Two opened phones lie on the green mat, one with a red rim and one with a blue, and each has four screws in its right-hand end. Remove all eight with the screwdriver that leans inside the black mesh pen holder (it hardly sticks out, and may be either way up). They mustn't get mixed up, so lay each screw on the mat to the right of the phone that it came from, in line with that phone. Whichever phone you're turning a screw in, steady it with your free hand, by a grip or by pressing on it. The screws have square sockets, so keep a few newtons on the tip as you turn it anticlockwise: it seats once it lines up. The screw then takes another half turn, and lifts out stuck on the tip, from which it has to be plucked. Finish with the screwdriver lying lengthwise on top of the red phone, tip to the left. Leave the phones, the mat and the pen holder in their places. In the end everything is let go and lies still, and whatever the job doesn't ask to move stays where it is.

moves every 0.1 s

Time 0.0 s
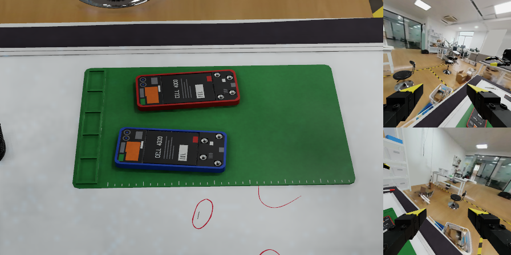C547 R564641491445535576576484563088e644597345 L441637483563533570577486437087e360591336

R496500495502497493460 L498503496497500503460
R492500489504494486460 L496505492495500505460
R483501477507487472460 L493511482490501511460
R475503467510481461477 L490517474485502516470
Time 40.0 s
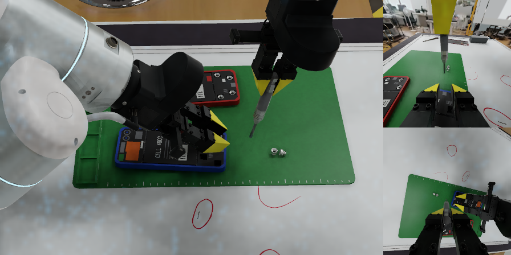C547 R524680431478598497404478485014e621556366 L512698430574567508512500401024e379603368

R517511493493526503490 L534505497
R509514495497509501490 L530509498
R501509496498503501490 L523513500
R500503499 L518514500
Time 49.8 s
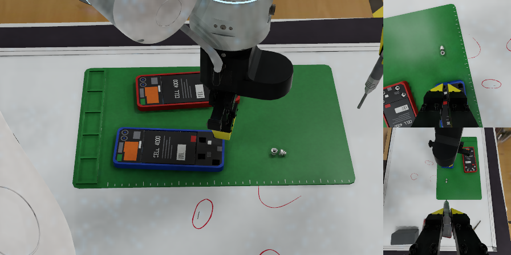C547 R560664430478598497498502600014e632544337 L513700431499600500477500403008e427556390

L544507491
L525512495
L506515499e504515506
L501515499e501513505
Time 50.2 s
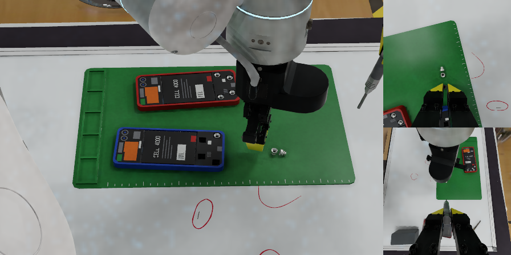C547 R560664430478598497498502600014e632544337 L523704429500600501475501403008e432561393

L500509499499499500517
L499503499499499501517
L500489499500500500510
L502478500
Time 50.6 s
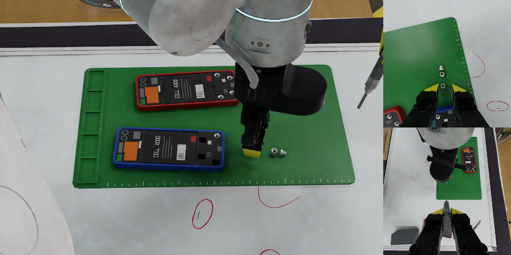C547 R560664430478598497498502600014e632544337 L522703429499600500476500403024e430562392

L491477501501497491500
L480481500501493482500
L451498496499489477500
L438511492497487473500
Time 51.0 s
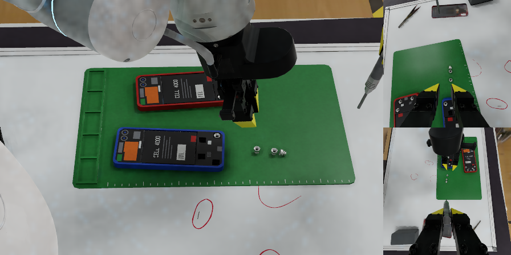C547 R560664430478598497498502600014e632544337 L517693434532595506486510402024e413561386

R496501501500502499490 L434519487494486475500
R496501501 L453521483493490484500
R494502500499502499490 L459516486494491482500
R496502499 L476507492497494485500
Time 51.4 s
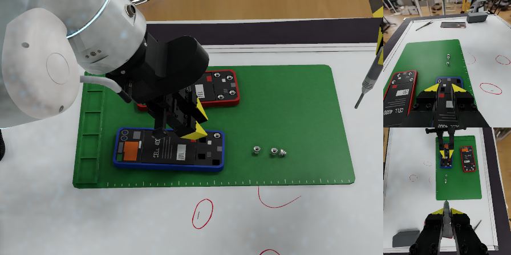C547 R559665430479598497501503600014e630543340 L500696432556583506500507400024e385580372

R474508502498513497490 L466511494494491482500
R453514505496525494490 L465508496495493476500
R434520500494526492490 L465512500495491483500
R429521500494528491490 L474515501497493494500
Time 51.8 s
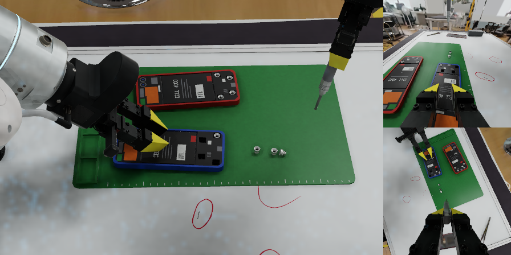C547 R541669433487599499542507590014e616537354 L488700431573568508510501400024e368601353

R428522502496529491490e421480558 L494506499
R428522503497529491490e420488553 L500502499
R435522502498526491490
R439520505499524492490
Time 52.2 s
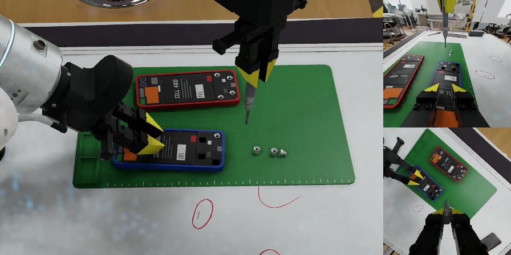C547 R515677434499600498579502561014e588532373 L487701431574567508511500401024e367602351

R461514505500513496490e474516525
R481510504500503499490e503520515
R494504505
R500502504
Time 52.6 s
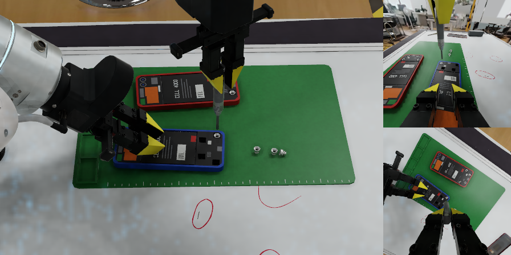C547 R507680435501600498583501555014e583536379 L487701431574567508511500401024e367603351

R502502501
R502501501
R502501501
R502502501
R501502500
R501501500
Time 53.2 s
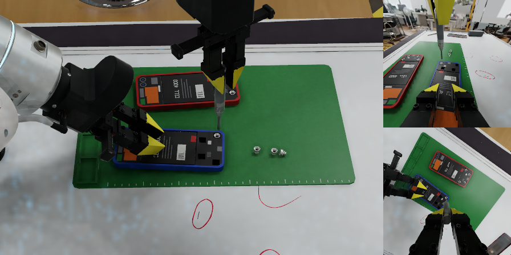C547 R508680435501600498584501555014e583537379 L487701431574567508511500401024e367603351

hold
hold
R499502501 L499502500
R498505502 L498503500
R498510502e509515507 L497505499
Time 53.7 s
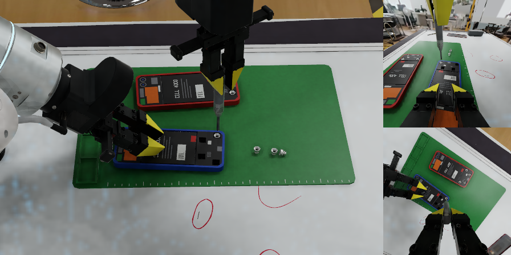C547 R508682436501600498584500555014e583538380 L487702431574567508510500401024e367603351

R499513501e511518508 L496506499
R498512500 L497504499
R501511499500499500490 L497502500
R501507499501491500490 L497502500
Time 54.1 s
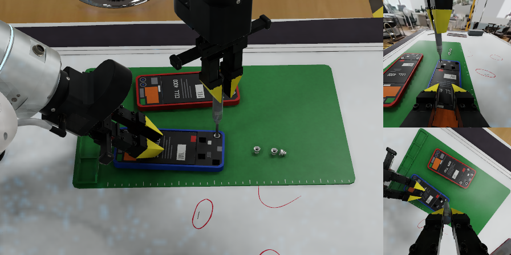C547 R507685436501600498582500557014e586542382 L487702431574567508510500401024e367604350

R501505497500483500490e509509502 L497502500
R502505496499475499490e511511502 L497502500
R502505496499470499490 L497502500
R502505496500459499490 L497502500
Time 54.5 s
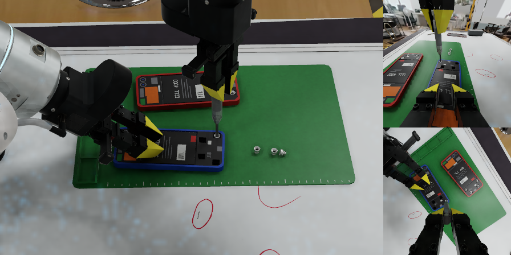C547 R507685436501600500550500587014e590546382 L487702431574567508510500401024e367604350

R502505496500449499490 L497502500
R503505496499447499490 L497502500
R503505497499446499490 L497502500
R503504497500446499490 L497502500
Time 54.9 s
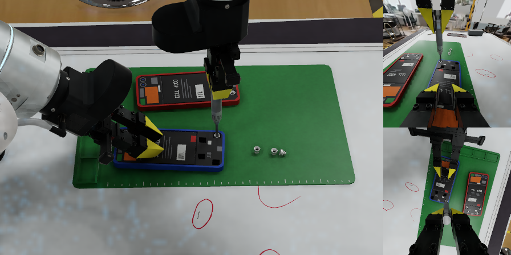C547 R507685436501600501469499595014e595550382 L487702431574567508510500401024e367604350

R503504498500446499490 L497502500
R504504498500446499490e507507500 L497502500
R504503499500446499490e506507500 L497502500
R504503499500446499490 L498502500
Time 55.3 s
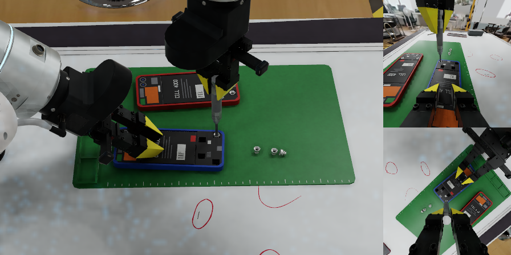C547 R507685436500600502417499555014e598553382 L487702431574567508510500401024e367604350

R500500500500500500490 L500500500
R500500500500500500490
R501501499500472499490
R499500499500493500490
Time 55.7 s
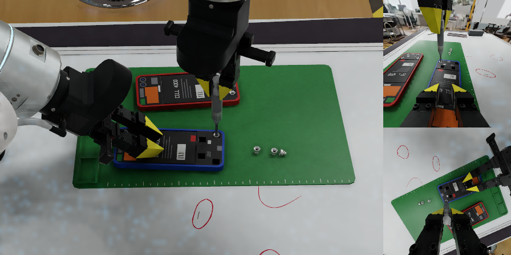C547 R507685436500600502409499542014e599554382 L487702431574567508511500401024e367604350

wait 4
R500499500
R500497500499500500490
R500495501498508500490
R500494502499515501490
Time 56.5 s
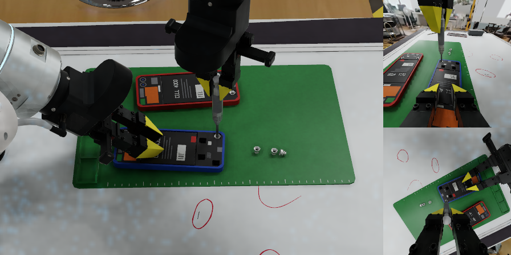C547 R507685435501600500413500549014e599553382 L487702431574567508511500401024e367604351

R500494503500533501490
R501495502500550500490
R501495500500553500490
R500495499500553500490
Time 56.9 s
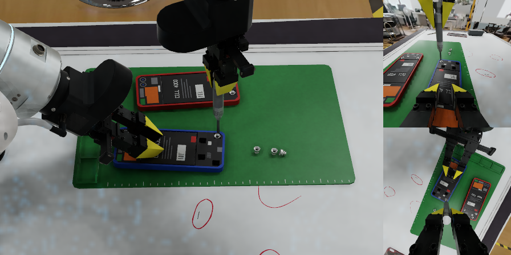C547 R507683436500600500469500595014e596549381 L487702431574567508511500401024e367604351

R501495499500553500490
R500496500500554500490
R500496499500551500490e482480496
R501496499501547500490e483482496
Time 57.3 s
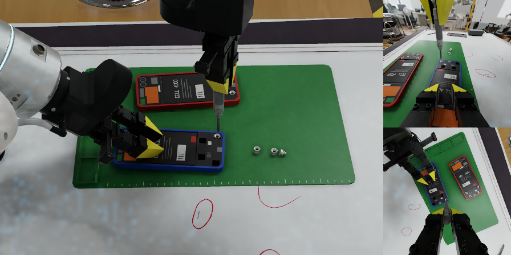C547 R508682436500600500548500588014e590543380 L487702431574567508511500401024e367604351

R501498499500528499490
R499498498500509500490
R499498500500503500490
hold
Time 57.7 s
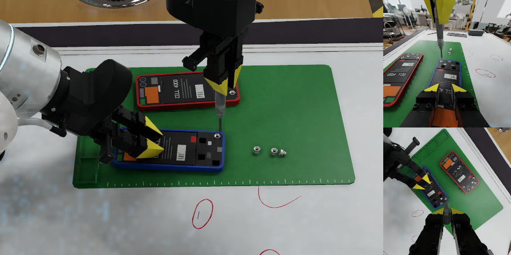C547 R508682436501600500562500578014e588541380 L487702431574567508511500401024e367604351

hold
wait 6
R499502500501507501490
R499503500501513501490 L499500500
R500508498500512501490 L498501500
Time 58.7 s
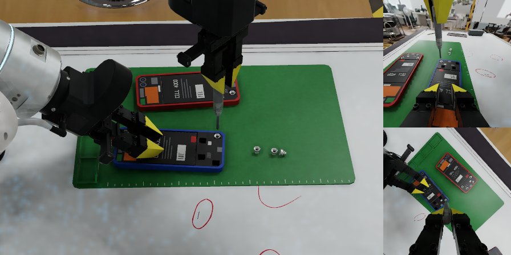C547 R507682436499600501572500570014e588540380 L487702431574567508510500401024e367604351

R500512498500511501490 L497502499
R501513496500505500490e503510505 L497502499
R503513495e506511505 L497502499
R501508497500490500490 L498502499
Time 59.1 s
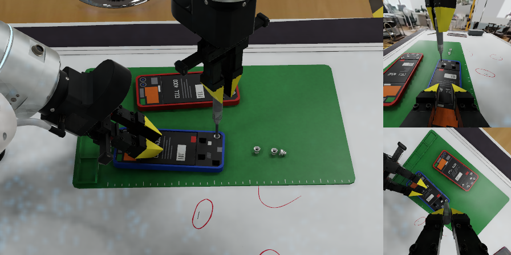C547 R507685436499600501574500568014e589543381 L487702431574567508510500401024e367604350

R502506497500481499490 L498502499
R501505497499472499490 L498502499
R502505497499465499490 L498502499
R501503498499456500490 L498502499
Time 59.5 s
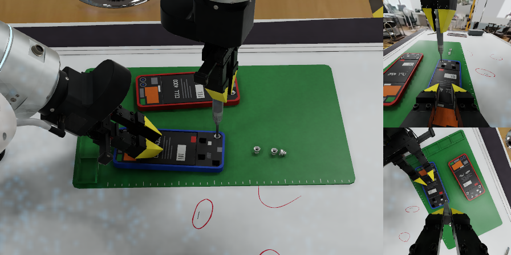C547 R507685436499600501533499594014e592546381 L487702431574567508510500401024e367604350

R501503498499448500490 L498502499
R501502498499447500490 L498502499
R500502499500446500490 L498502499
R500502499500446500490 L498502499
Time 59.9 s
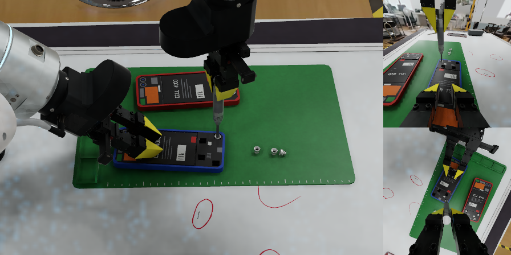C547 R507685435499600500451500587014e598552381 L487702431574567508510500401025e367604350

R500501499500447500490e506509502 L498502499
R501501499499446500490e504508502 L498502499
R501502499499446499490 L498502499
R500502500500448500490 L498502500
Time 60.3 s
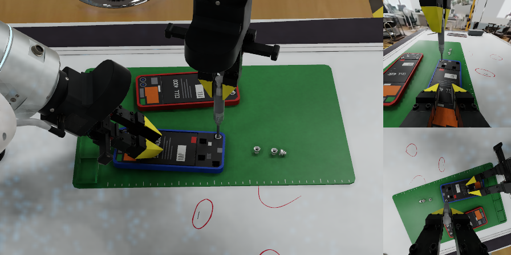C547 R508685435500600499402500520014e600555382 L487702431574567508510500401025e367604350

R500502500500450500490 L498502500
R500500500500469500490 L498502500
R499499500500486500490 L498502500
R500494500500494500490 L499501500
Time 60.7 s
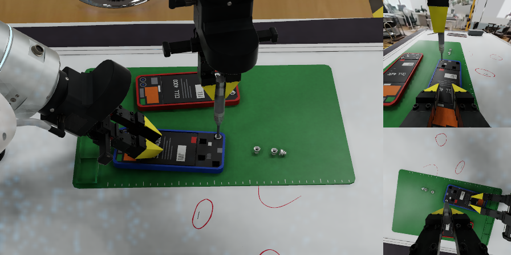C547 R508685435500600499402500479014e602557382 L487702431574567508510500401025e367604350

R500490500
R502487500500501501490 L499495500
R503486498500502503490 L500489500
R521493491498510511490 L514486500
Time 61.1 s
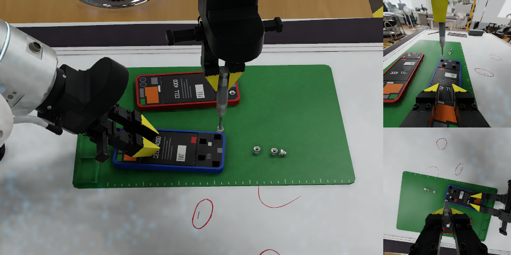C547 R508679435495600498402495482014e607557378 L486701431573568508512500401025e367602351

R538500484496517518490 L529485499
R547515482495516514490 L553490495501503499500
R536522483496512510490 L569496493501503499500
R514516487497505505490 L567503492500503499500
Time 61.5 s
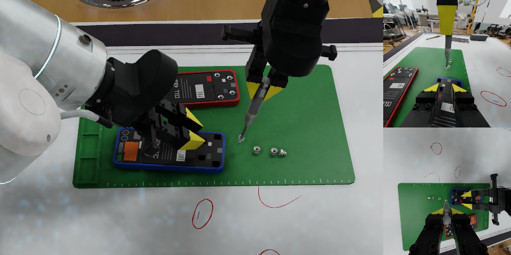C547 R522683431477597497403477501014e624563366 L505698430574567509512500401025e374604362

R506510492e502501498 L554508493
R499503498 L533513498
R499503498 L522515499
R499502498 L511511500
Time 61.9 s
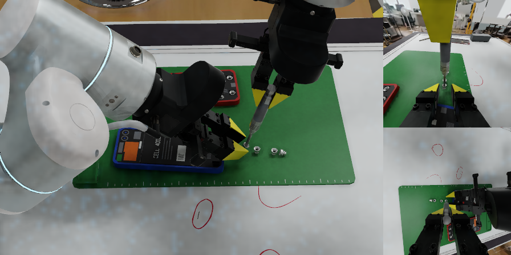C547 R522684430476597496403476502014e625564365 L517703430574567507510500400025e383608371

R499502498 L506505500
R499501499 L503500500
R499501499 L503498500
R499501499 L503498500
L503498500
L503498500
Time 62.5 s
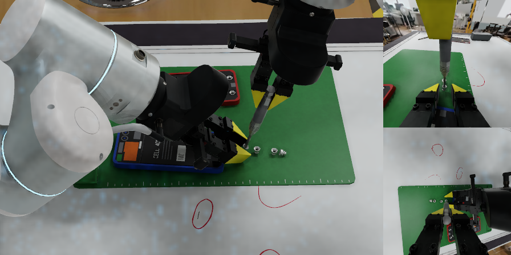C547 R522684430476597496403476502014e625564366 L518704429574567507510500400025e384609372

L502498500
hold
hold
L501498500500500499476
L502498500500500499476
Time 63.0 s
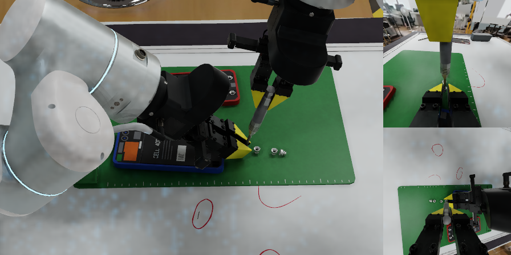C547 R522684430476597496403476502014e625564366 L519704430574567507510500400009e384609372

L501499499500500500490
L501499499500500500493
R501498499 L501499499501500500493
R501496499 L501499499500500500493
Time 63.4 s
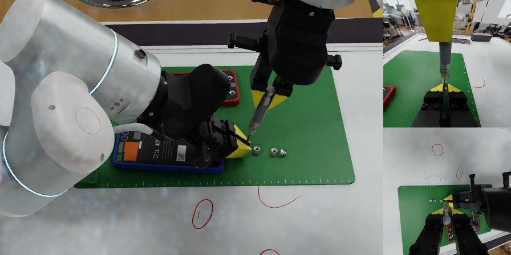C547 R522684429476597496403476502014e625563365 L519703429574567508510500401008e384609371

R502490500499503500490 L501500499
R503484501499506500490 L500502501
R502485502495525499490 L499504501
R502490502490543499490 L498506501
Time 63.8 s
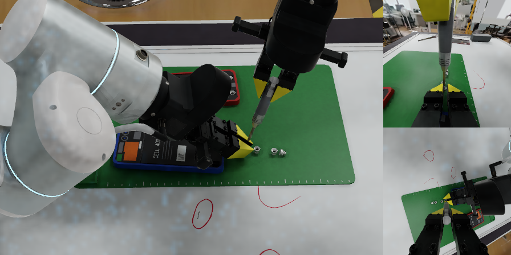C547 R523680430476597496408478531014e624559364 L519703429574567507510500400008e384610372

R501494501488549499490 L498505501500500500517
R502496500487552498490 L498504501500500500517
R503498499487553498490 L493497500500499500513
R501498499487552498490 L488491499
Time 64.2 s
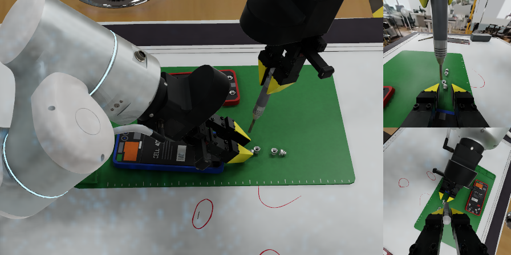C547 R523677431474597498461492592014e618549364 L518703429574566508510500400024e383609371

R499500500487552497490e470469507 L480483508500505502500
R497500504487552497490e463468509 L476477517500511503500
R487502519489551493490 L470476546502518504500
R477503536491551488490 L467480564503524505500
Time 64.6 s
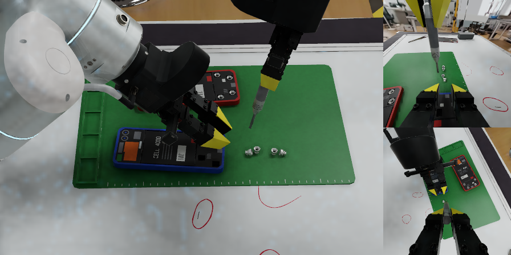C547 R521678436481598498543510590014e600538369 L510697433571569487483498401024e381600370

R467503550495550486490 L461490580504514504500
R465502556497550486490 L459501581503504502500
R471504545500536490490e448509525 L462515557
R477504536502523493490e475517520 L467520542501497502500e511504510
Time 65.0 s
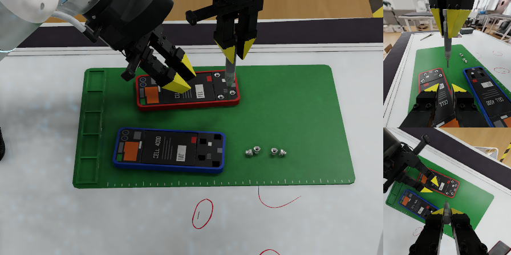C547 R511681452498600500590502544014e573535381 L497698458569571482474501403024e388598377

R487502521501511498490 L479517518e506501505
R494499513 L488511506
R499499505 L496505500
R500499503e508505501 L499503500
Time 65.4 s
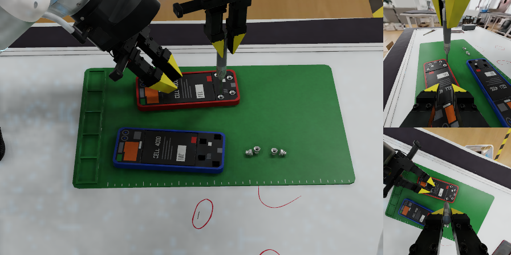C547 R509682455499600500592501540014e571538383 L493701460568571483475500403024e389598378

R500498503e508504501 L499502500
R500498503
R501499503 L499501501
R500499502 L499501501
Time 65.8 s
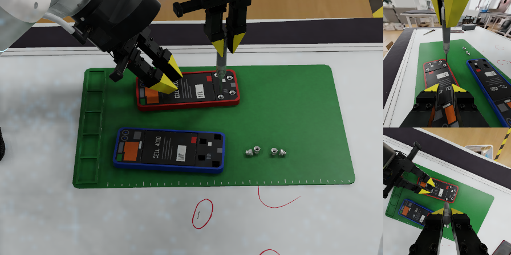C547 R509681456499600500592501539014e573538383 L493701460568572483475500403024e389599378

hold
hold
hold
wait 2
R500502500501492500490 L500501500
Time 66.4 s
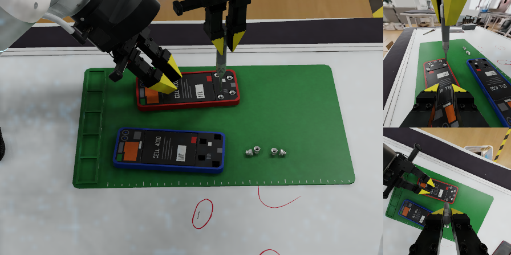C547 R509681456499600501591500542014e574539383 L493701461568572483475500403024e389599378

R501504500501484500490 L500503500
R501508500501483500490e520517505 L500505499
R501511501501485500490e523521507 L499506498
R499511501500492501490 L498504498
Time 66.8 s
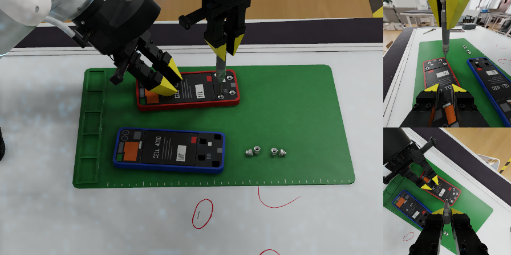C547 R509684456499600502579500561014e580544385 L493703460568571483475500403024e390599378

R501511500 L498503498
R502508498500491500490 L498503498
R501506497500483500490e514512502 L498503498
R501504497499475500490e516513502 L498503498
